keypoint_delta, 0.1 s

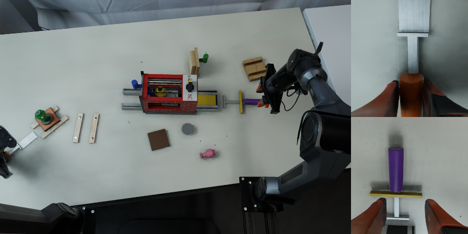R 308 771 342, -14 99 1, -2 0 -100, 35. L -557 852 151, -15 98 15, 69 21 -70, 23. Camera 869, 2 94 33, 100 -2 0

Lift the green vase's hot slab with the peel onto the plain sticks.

R500500500500500505500500496 L500500500492498508508502492
